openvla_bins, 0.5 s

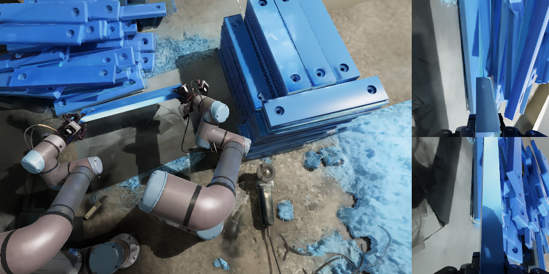R -137 -205 1166, -63 -37 68, -18 -79 -59, 27. L -554 -88 1127, 25 -61 75, -18 -79 -59, 26. Camera 1265, 0 -29 -96

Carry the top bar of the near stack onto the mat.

114 130 147 128 127 127 1 114 132 146 128 125 125 0
